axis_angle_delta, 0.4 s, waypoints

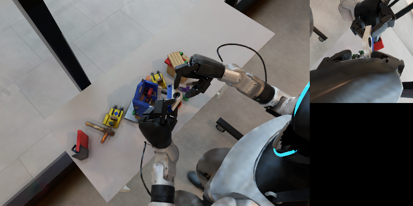R 260 -57 215, 4 86 -50, 69 34 64, 36, tips -21 66 130, -23 109 125, -51 43 53. L 253 -8 223, 22 -97 1, 44 11 89, 11, tips 19 73 123, 14 86 122, 47 33 51. Camera 134 191 719, 28 -30 -91, -73 -68 0

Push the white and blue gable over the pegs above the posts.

right position: 0.1 0.0 0.5; rotation: 0.10 -0.81 -0.58 13.1; gripper: 2.7; thumb: 0.0 0.3 -0.1; index: 0.1 -0.3 -0.1
left position: 0.0 0.1 0.2; rotation: -0.93 0.15 0.33 0.8; gripper: 0.0; thumb: 0.0 0.0 0.0; index: 0.0 0.0 0.0
